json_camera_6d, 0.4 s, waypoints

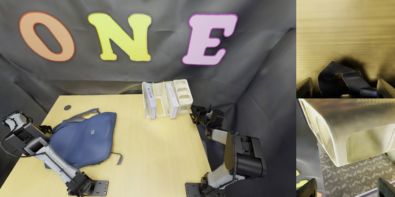R 306 84 843, -42 -46 79, -1 87 50, 66. L -674 273 823, 20 68 71, 3 -73 68, 71. Camera 816, 0 -67 -74
{"right": {"position": [0.306, 0.084, 0.843], "rotation": [0.909, -0.200, 0.364, -0.008, 0.867, 0.497], "gripper": 0.066}, "left": {"position": [-0.674, 0.273, 0.823], "rotation": [-0.979, 0.115, 0.165, 0.030, -0.729, 0.684], "gripper": 0.071}}

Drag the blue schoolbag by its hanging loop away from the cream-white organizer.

{"right": {"position": [0.306, 0.084, 0.843], "rotation": [0.910, -0.200, 0.363, -0.007, 0.868, 0.497], "gripper": 0.066}, "left": {"position": [-0.676, 0.250, 0.800], "rotation": [-0.989, 0.080, 0.123, 0.020, -0.756, 0.654], "gripper": 0.072}}
